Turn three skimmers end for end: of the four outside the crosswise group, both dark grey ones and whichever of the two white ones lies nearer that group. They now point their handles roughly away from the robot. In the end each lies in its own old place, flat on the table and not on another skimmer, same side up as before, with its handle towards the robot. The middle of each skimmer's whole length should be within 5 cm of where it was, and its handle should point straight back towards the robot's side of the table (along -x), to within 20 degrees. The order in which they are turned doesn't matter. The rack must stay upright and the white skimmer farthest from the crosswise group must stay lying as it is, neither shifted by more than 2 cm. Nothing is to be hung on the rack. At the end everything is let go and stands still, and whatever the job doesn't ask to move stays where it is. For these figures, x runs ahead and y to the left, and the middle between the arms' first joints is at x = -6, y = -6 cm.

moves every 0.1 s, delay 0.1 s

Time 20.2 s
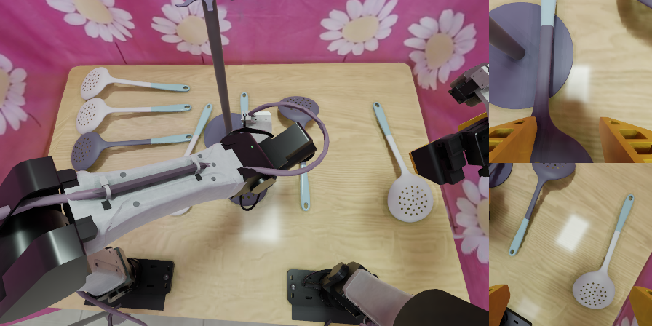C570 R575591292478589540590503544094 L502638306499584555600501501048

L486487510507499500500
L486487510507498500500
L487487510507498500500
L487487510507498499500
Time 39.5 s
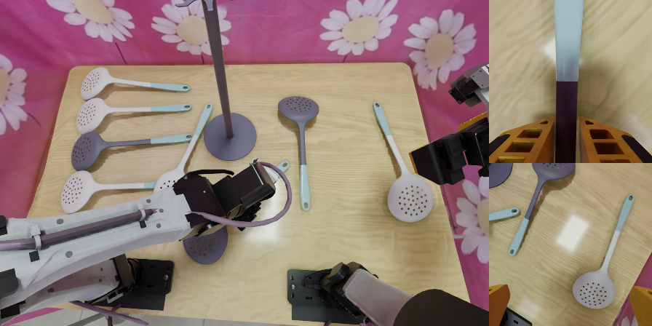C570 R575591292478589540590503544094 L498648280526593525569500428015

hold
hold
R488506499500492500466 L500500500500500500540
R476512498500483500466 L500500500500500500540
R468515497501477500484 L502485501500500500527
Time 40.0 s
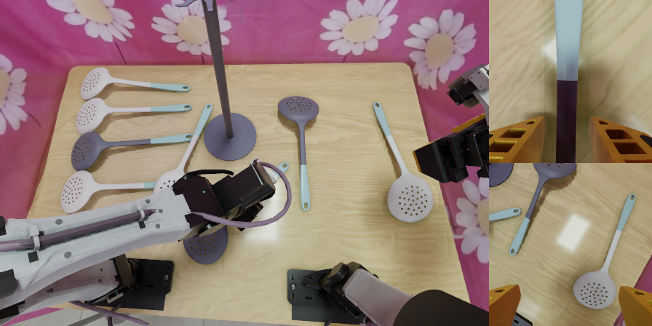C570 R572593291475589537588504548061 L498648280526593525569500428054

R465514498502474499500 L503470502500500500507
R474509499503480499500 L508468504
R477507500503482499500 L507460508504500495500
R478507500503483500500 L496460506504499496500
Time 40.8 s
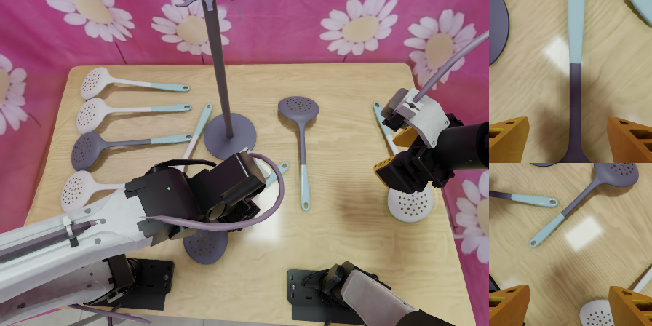C570 R557600290464590526565504576061 L492631279528592526569500427060

R475509499502483501500 L469471511504499496500
R481506500502486501500 L477480508503500497500
R482507500503486501500 L474489506502500499500
R480508500503485501500 L466495506500500500500
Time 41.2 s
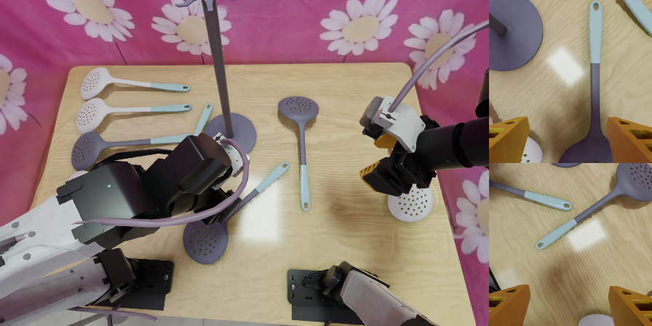C570 R552603290461590521553504585061 L484621283532589532571500429060

R475510498502483501500 L459493506501500500500
R480506499502487501500 L471494504
R481506499502486501500 L472494503501503499500
R479508499502485501500 L467496504500502499500
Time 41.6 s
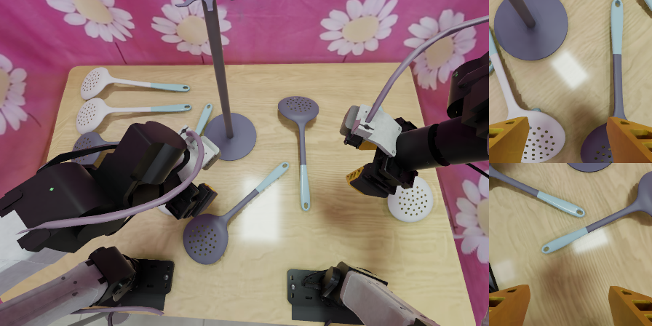C570 R546606289458589515540504591061 L472618285533587536572501431060

R476510498502483501500 L461493505501501499500
R481508499502487501500 L474494503500503499500
R481508499502487501500 L475495502500505499500
R479509499501485501500 L471493503500505498500
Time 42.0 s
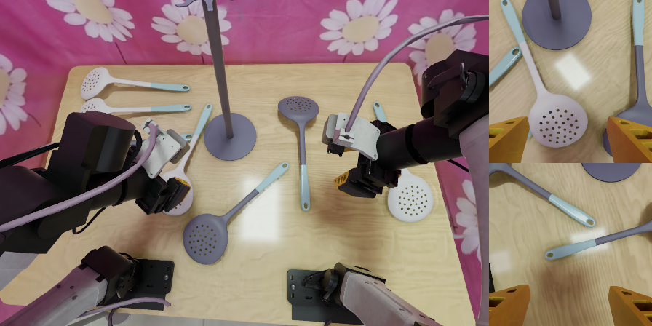C570 R539609289456589509525503597061 L458616287533587538575500434060

R476511497501483502500 L466488505502504497500
R482509498500487502500 L479487505503506496500
R482510498500487502500 L480482507505507496500
R480511499499485501500 L475479509506506495500
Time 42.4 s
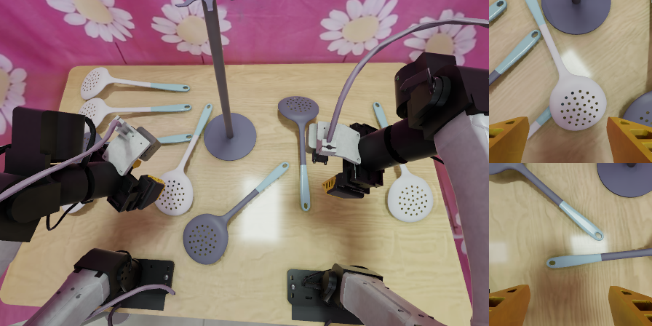C570 R534611288455589504512501599061 L448615288534586538576499435060

R476514498499483501500 L468478511506505495500
R482512499499487501500 L479481510506507496500
R483512498499487501500 L479482511507508496500
R481513498499486501500 L474481510507507496500
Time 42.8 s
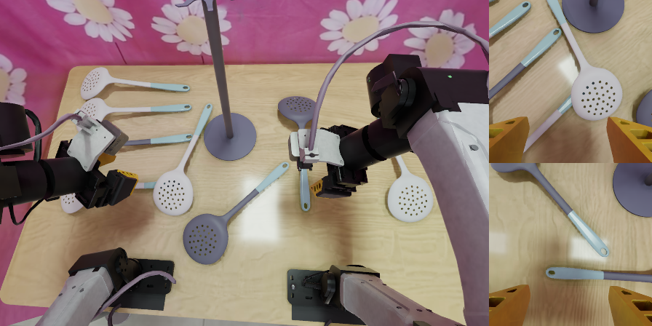C570 R527614287455589497496501600061 L436610289536584541577499436060

R477515497498484501500 L466478512507505496500
R482512497498487501500 L476481512507506497500
R483512498498487501500 L475481513508506497500
R481513498499486501500 L470481512508505496500
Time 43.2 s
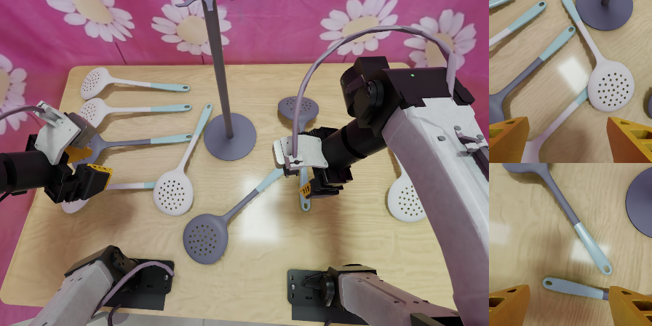C570 R522617287456589491484502599061 L427608291539582542576497435060

R477515497499483501500 L462479514509503496500
R483512497499487501500 L472483512508504497500
R484514496499487500500 L472483512508504498500
R482516496499486500500 L468481512508503497500
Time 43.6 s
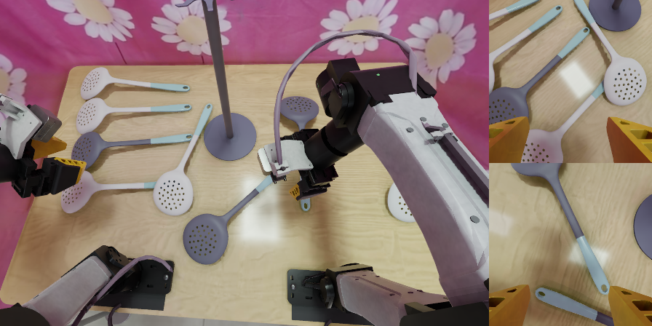C570 R516620287457589486470501595061 L416604294541579545576497435060

R479519495498483500500 L460481514508502497500
R485516496498487500500 L468485512507502498500
R484520495498485500500 L483489509506502498500
R482523494499483500500 L493492506505501498500
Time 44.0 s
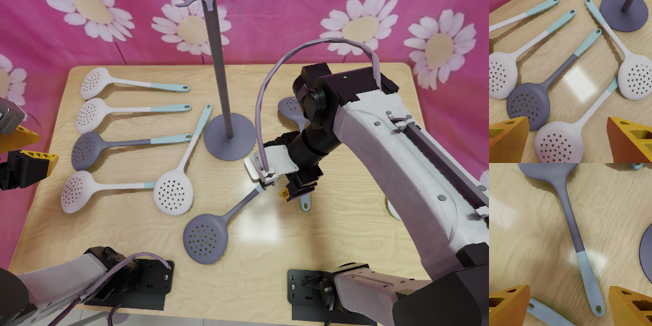C570 R509625286459589478454501589061 L406601296543577548575499434060

R482525492498482499500 L496493506504500498500
R486524492498485499500 L496494505502499498500
R490521494499487499500 L496494505502499497500
R493519494499489499500 L496494505502499498500
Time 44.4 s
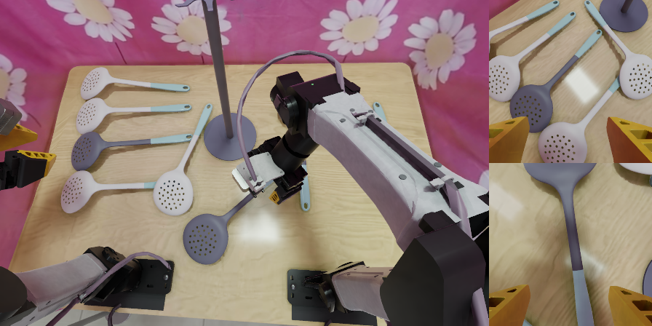C570 R505630284462588473443501582061 L406600297543576548575500433060

R494517494499490499500 L497496504
R495516495499492498500 L498498502
R496515495499492498500
R497514495499493498500
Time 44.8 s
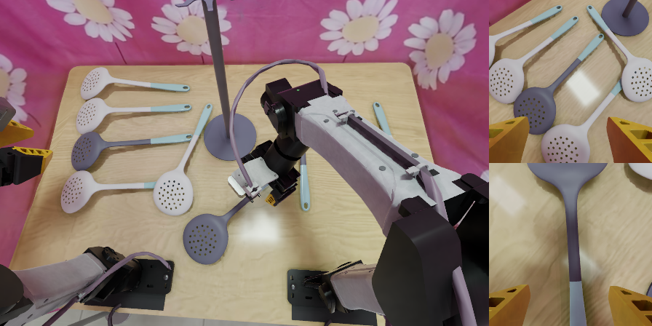C570 R503634283464588470437501578061 L405599297544575550575500434060

R497514495499493498500
R497514496499494498500
R498512496498495498500
R500509496498496498500
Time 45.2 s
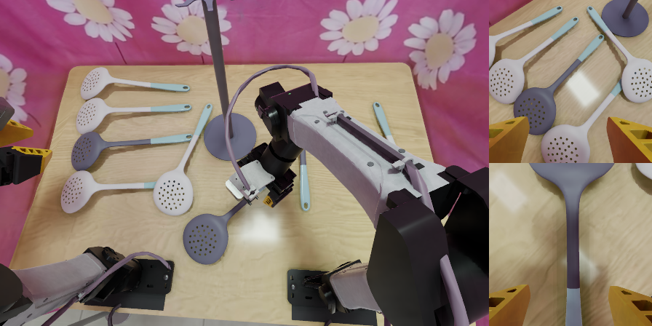C570 R502636283465588469434501575061 L405599298544575550575500434060

R500507497499497498500
R500506497499497498500
R500506497499498498500
R500506497
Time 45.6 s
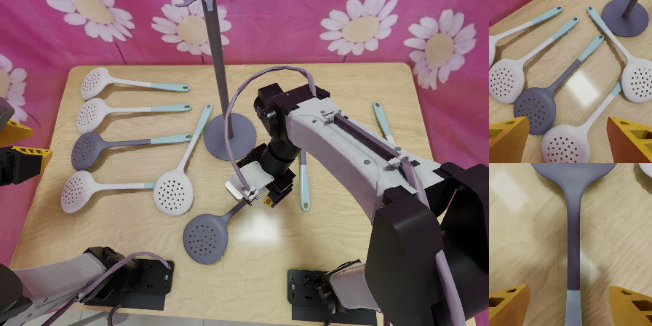C570 R502636283466589468433501574061 L405599298544575550575500434060

R500505498
R501504498
R501503499
hold
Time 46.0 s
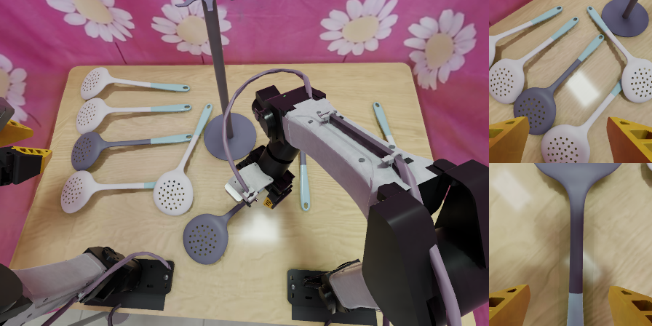C570 R502638282468589467432503574061 L405599298544575550575500434060

hold
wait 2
R497509500
R495516499
R495519497
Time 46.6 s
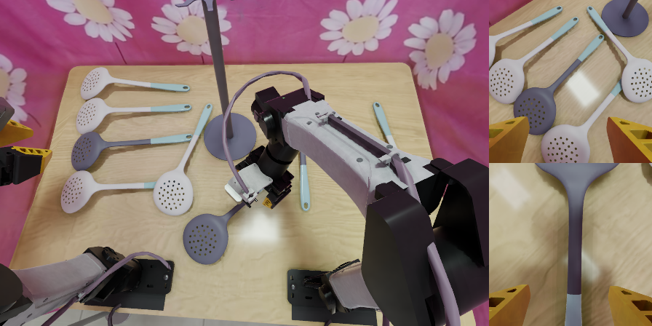C570 R501640283468589468431501573061 L405599298544575550575500434060

R497515497
R497512498
R497509499
R497508498
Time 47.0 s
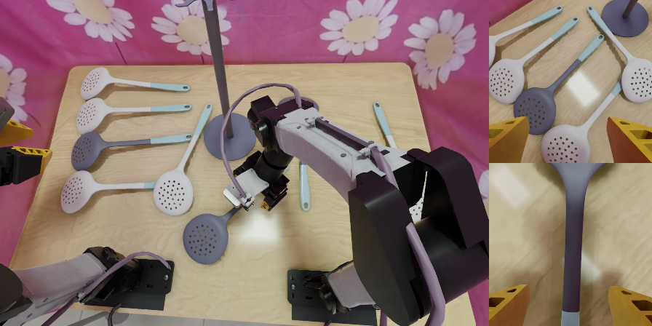C570 R500646282468589467430501572061 L405599298544575550575500434060

R498507498498503500500
R498507499498503500500
R497507499498503500500
R497505499498503500500
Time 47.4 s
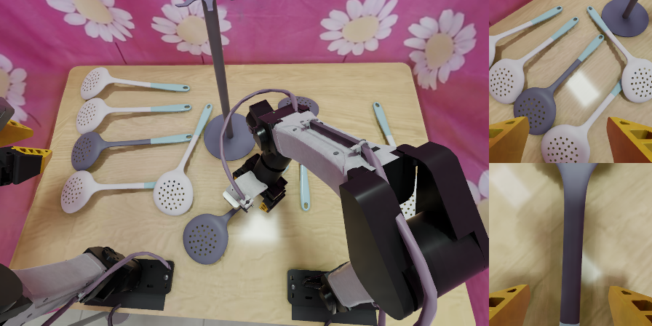C570 R499648282468589468430501572061 L405599298544575550575500434060

R498502498498503500500
R498500499
R498499499
R498498500
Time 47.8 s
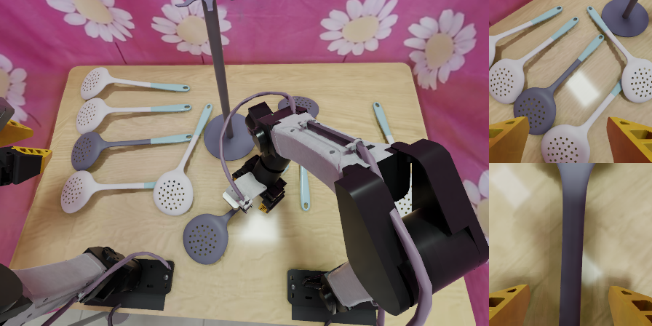C570 R499649282468589467431502572061 L405599298544575550575500434060

R498498500
R498499500
R498499500
R498498500
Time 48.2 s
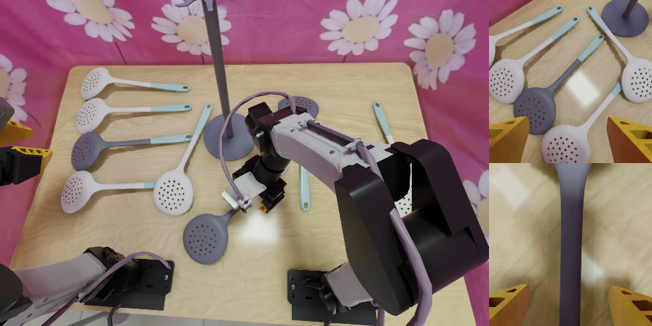C570 R499649282468589467432503573061 L405599298544575550575500434060

R499499500
hold
R500499500500499500460
R500499500500499500460
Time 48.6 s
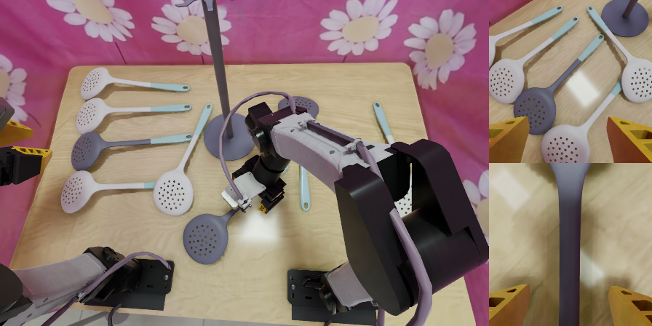C570 R499649281468589467432503574031 L405599298544575550575500434060

R500500501501499500470
R499500502501500500488
R500499501501500500494
R500499500500499500495
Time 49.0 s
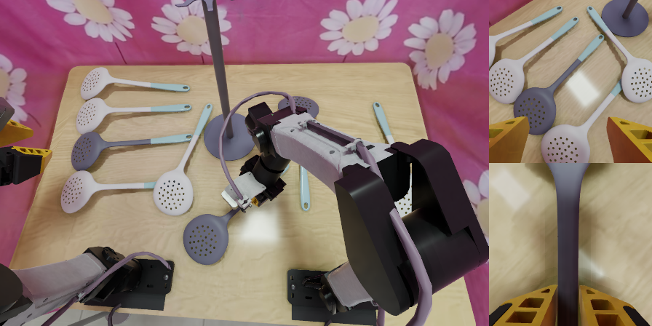C570 R499649281468589467432503573015 L405599297544575550575500434060

R500499500500500500495
R499500502501500500504
R500500501
R500499501
hold
R500485501
R500470501
R504453502502506501500
R508443504506512502500
R507456505506511503500
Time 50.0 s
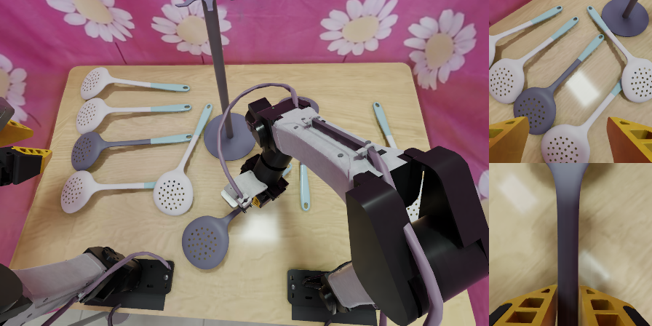C570 R500639279468588465434506575015 L405599297544575550575500434060

R503475507504508502500
R501490505501505501500
R501493503500504501500
R500493504501503501500
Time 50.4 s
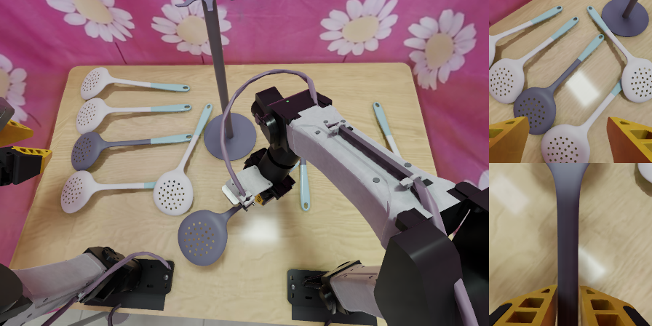C570 R501634280466589469438503578015 L405599297544575550575500434060

R500493504501503501500
R500493504
R500494502
R499495501
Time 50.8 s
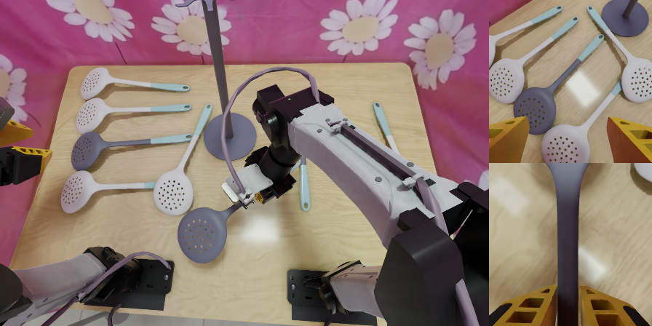C570 R501633281465589470440503580015 L405599297544575550575500434060

R499496501
R499498500
hold
hold
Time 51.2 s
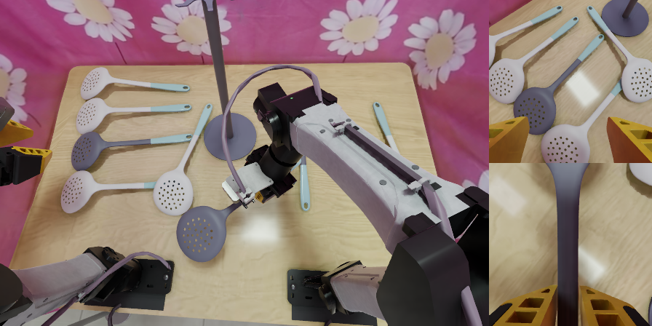C570 R501632281464589471440502580015 L405599297544575550575500434060

R499500497500508500500
R498499494500516500500
R499500489498522500500
R500504485496525499500
R500506485494527499500
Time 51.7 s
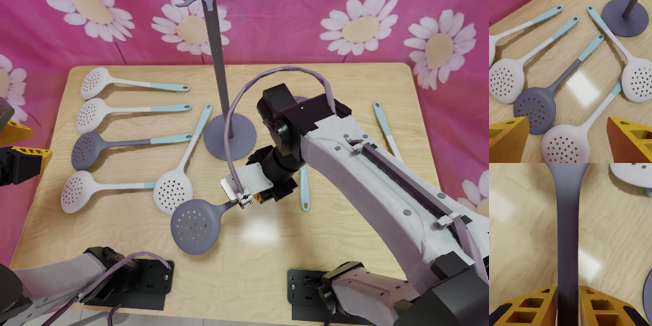C570 R501630280458589482455497589015 L405599297544575550575500434060

R499507485494527498500
R498506484494527499500
R498507485494527498500
R499508486494528498500
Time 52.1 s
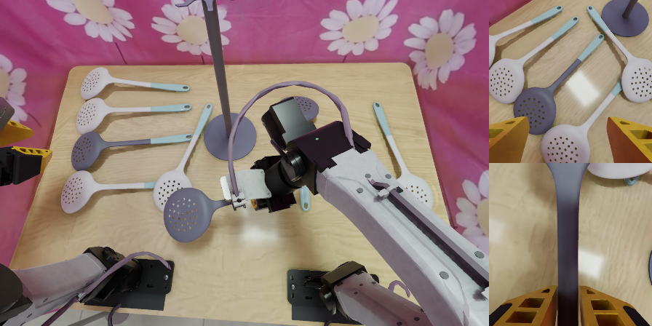C570 R500629278453588493481497598015 L405599297544575550575500434060

R501510487494529497500
R503511488494529496500
R504511489494529496500
R504511491495530495500
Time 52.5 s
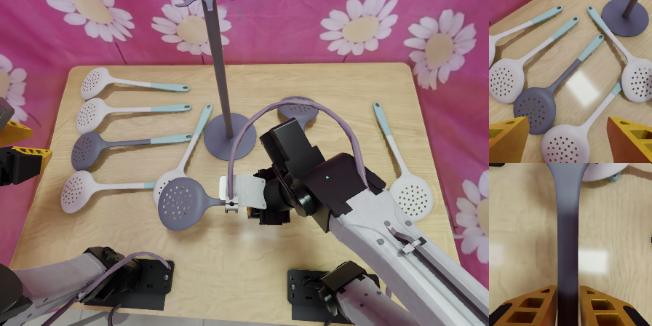C570 R498627274451587505510500599015 L405599297544575550575500434060

R505511492496530495500
R506512494496531495500
R507512496497532495500
R508513497498532495500
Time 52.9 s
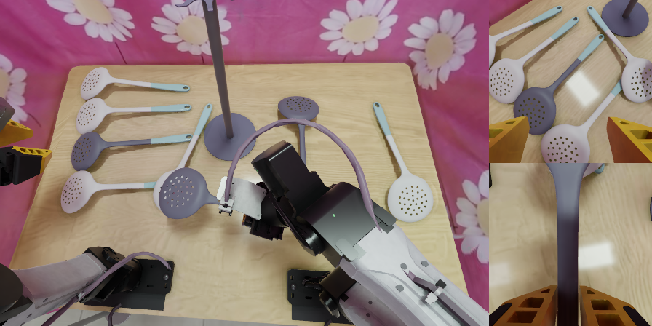C570 R498627270453587514532502595015 L405599297544575550575500434060

R509513499498532496500
R511513501499533496500
R512512502500533495500
R513511504501533495500
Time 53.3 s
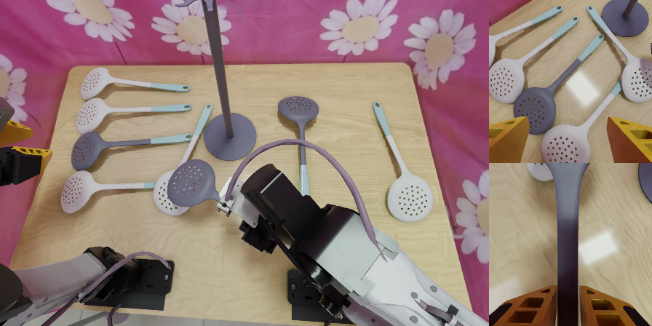C570 R498628268459588524559505581015 L405599297544575550575500434060

R516511506501533495500
R521511507501533495500
R523511508502533495500
R526510512503533495500
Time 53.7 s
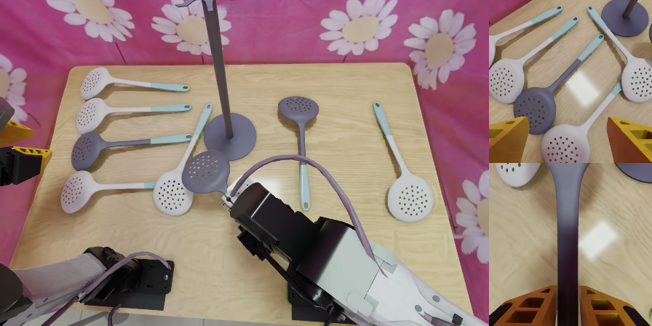C570 R501628267467589532577506563015 L405599297544575550575500434060

R530510515503532495500
R534510523503531495500
R536509528503530495500
R530510538503529494500
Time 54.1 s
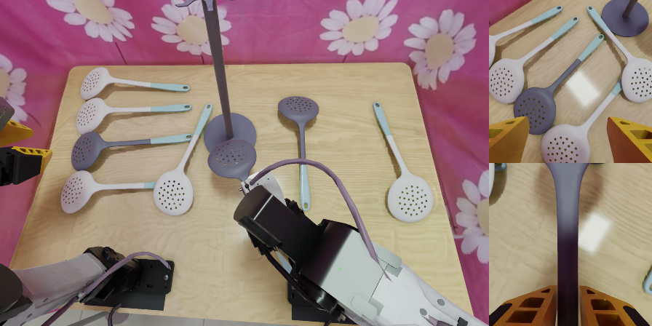C570 R508628272478589539593507537015 L405599297544575550575500434060

R520510543503526493500
R512508537503519494500
R502503538504517495500
R493498544506517496500
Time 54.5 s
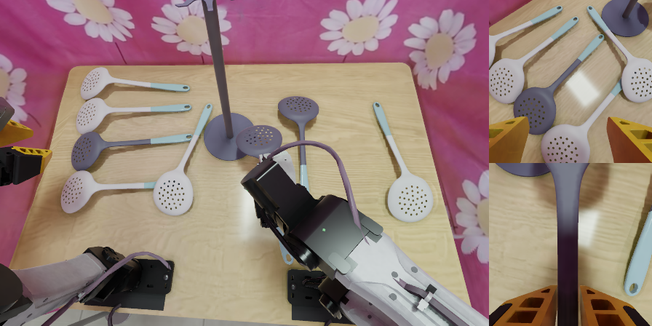C570 R511632283490591540599505514015 L405599297544575550575500434060

R488499549505519496500
R487506546505519495500
R484510543505518496500
R482513540505518495500
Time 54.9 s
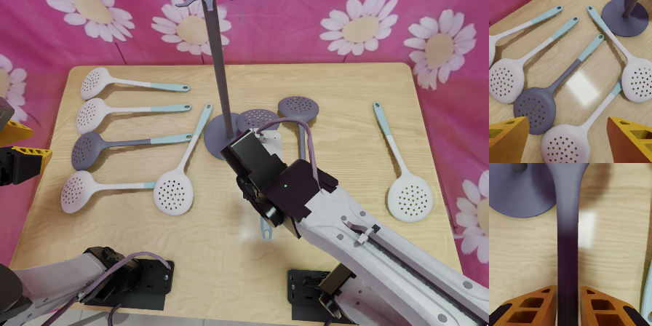C570 R505634294496591541600504500015 L405599297544575550575500434060

R490509530505514495500
R490513525506510496500
R489516522507507496500
R488520521506506495500
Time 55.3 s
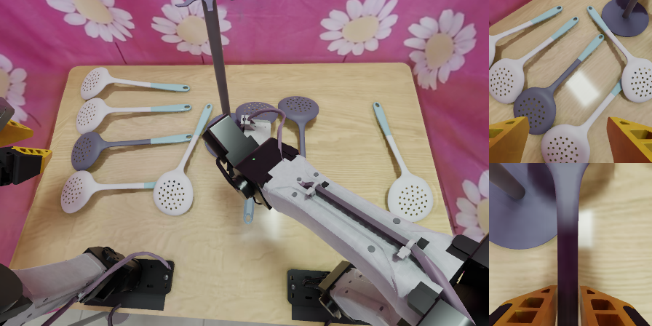C570 R500638302500591541599505489015 L405599297544575550575500434060

R492519517504505494500
R494515516505504494500
R495510515506503495500
R498509512506502495500
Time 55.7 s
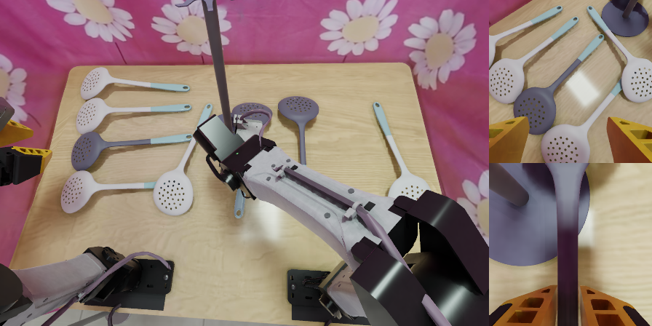C570 R497644305502591541599505486015 L405599297544575550575500434060

R500509511505502494500
R500510510505501494500
R501511509505501494500
R501511508505501494500
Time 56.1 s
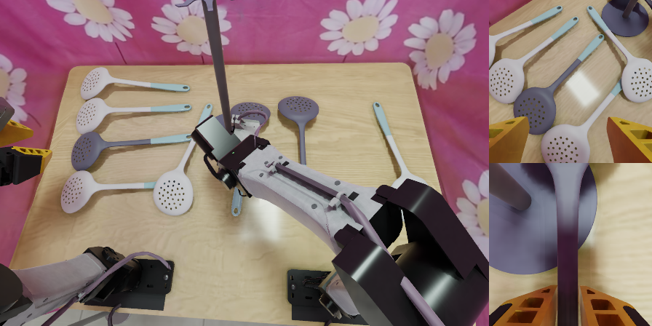C570 R496646307502591542599505485015 L405599297544575550575500434060

R502513507504501494500
R503512505503501493500
R504510504503501493500
R504509503503501494500
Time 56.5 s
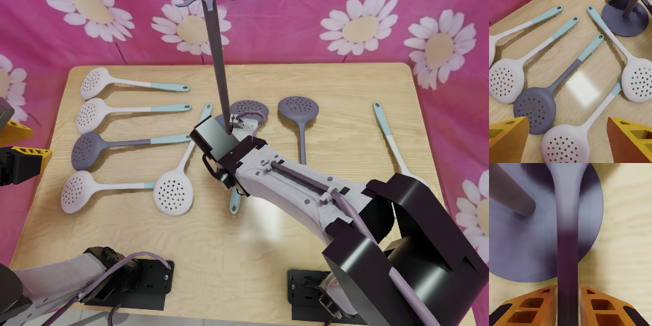C570 R495647307502590543599505485015 L405599297544575550575500434060

R504509503502501494500
R504509503502501494500
R504509503502500494500
R504506502502500495500
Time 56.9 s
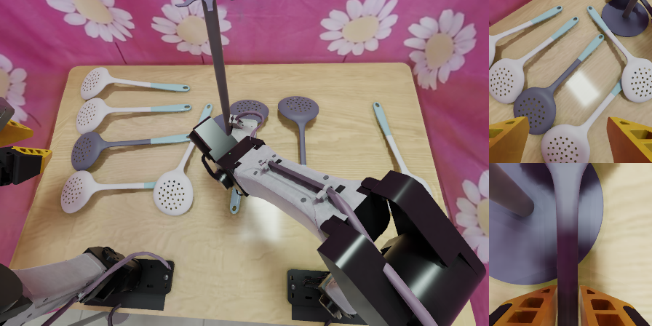C570 R495648308504590544599503485015 L405599297544575550575500434060

R504504501501500497500
R503502500
R502502500
R502501499
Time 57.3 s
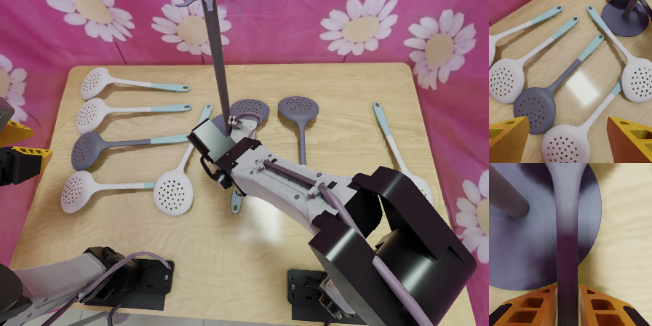C570 R496649308506589544599501484015 L405599297544575550575500434060

R502501499
hold
R502501499
hold
R502501499
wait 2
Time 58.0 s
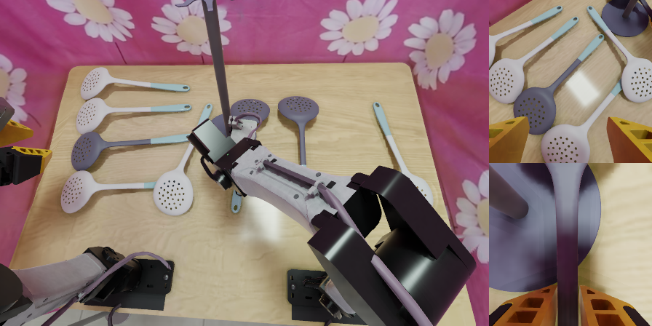C570 R496649308506589545599501484015 L405599297544575550575500434060

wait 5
R501500499500500499527
R501500499500500499527
R499499500500500500515
R498498501
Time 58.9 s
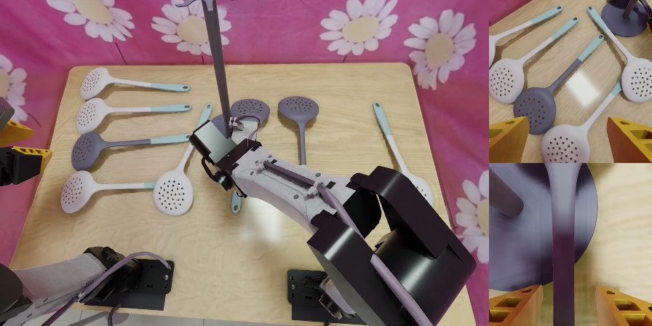C570 R497650308507589545599500485040 L405599297544575550575500434060

R498498501
R498498501
R498482498
R497466495
R488452489496497504500
R477444485492494509500
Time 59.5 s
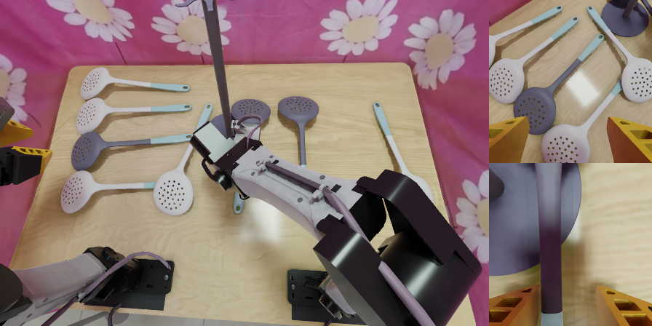C570 R499643302512592537599492487040 L405599297544575550575500434060

R469453480487491510500
R464465477483489510500
R458476478481487509500
R455486480479486508500
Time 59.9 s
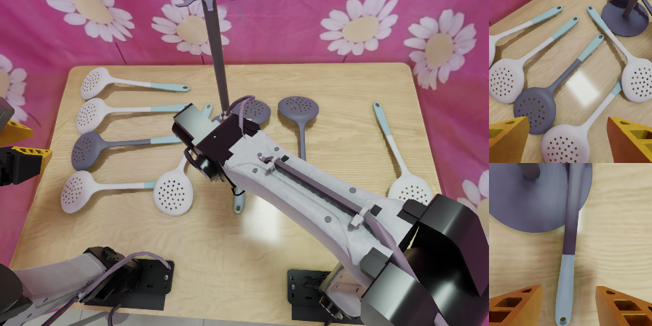C570 R491631296506598521600494498040 L405599297544575550575500434060

R454494479477485505500
R454496478476485504500
R464497485484471504500
R475498493490456505500
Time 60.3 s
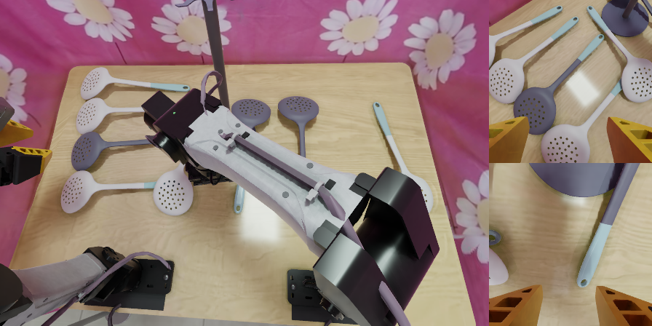C570 R481630291504600502598496519040 L405599297544575550575500434060

R486498495494445504500
R489498498496438503500
R490499498496435503500
R491499498496433502500
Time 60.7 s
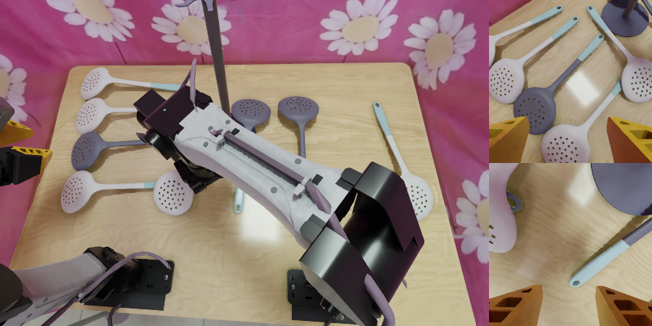C570 R480630290504600501577497564040 L405599297544575550575500434060

R491499498497433502500
R490499499497432503500
R491499498497432502500
R492499498496432502500
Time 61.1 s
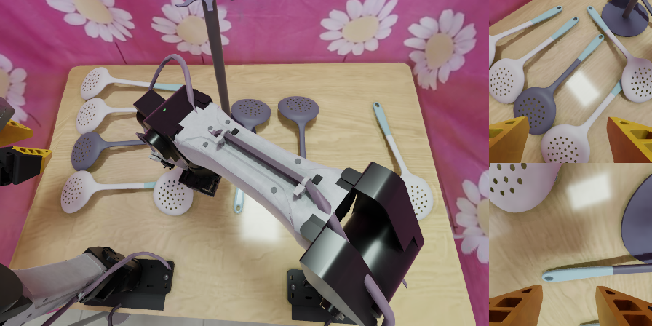C570 R480630290504600501514498599040 L405599297544575550575500434060

R491499498497432502500
R491499498497432502500
R491499498497432502500
R491499498497432502500
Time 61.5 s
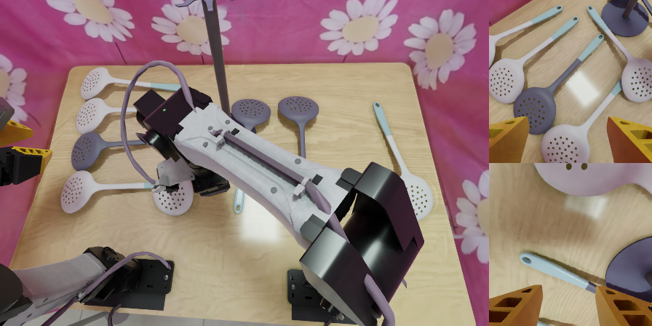C570 R480630290505600501451501587040 L405599297544575550575500434060

R482500510498445501500
R473501521499459501500
R468503529500471500500
R470506531500476499500
